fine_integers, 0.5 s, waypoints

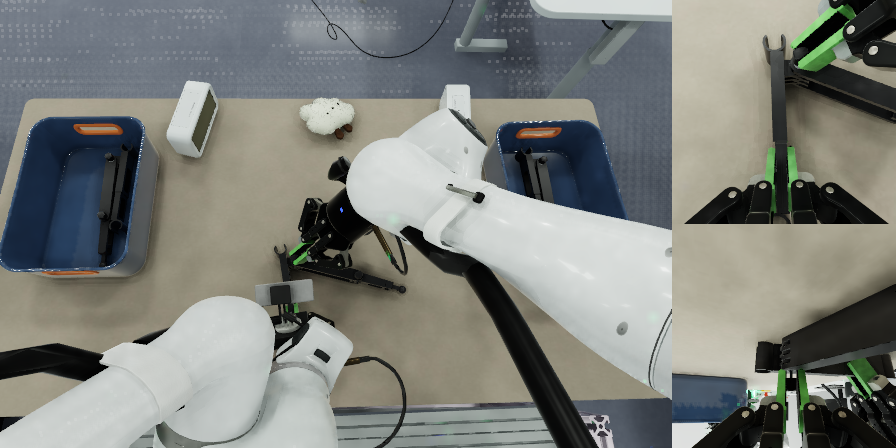R 478 39 51, -28 62 -73, -91 -41 1, 12. L 382 54 22, 56 9 -83, 16 -99 -1, 11. Camera 300 3 717, 33 -4 -94, -2 -100 3
47838,3894,5146,-21813,14224,8680,1222,38198,5414,2225,-29428,-2302,-9071,1147

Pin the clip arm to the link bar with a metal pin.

48297,3129,6603,-21817,14209,8683,2812,38197,5420,2206,-29429,-2320,-9097,44
